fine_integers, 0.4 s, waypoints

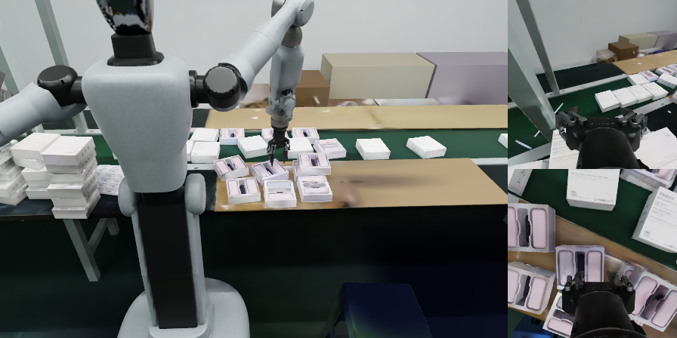R 309 -427 54, 0 0 -100, 41 -91 0, 58. L 301 457 311, 75 -32 -58, -39 -92 -1, 102. Camera -903 -273 842, 83 -3 -56, -4 -100 0
30920,-42653,5440,30699,6519,-16,5787,30092,45662,31060,25875,-5334,13426,10170

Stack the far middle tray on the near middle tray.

31122,-42721,2766,30697,6473,48,5842,30092,45662,31060,25875,-5334,13426,10180
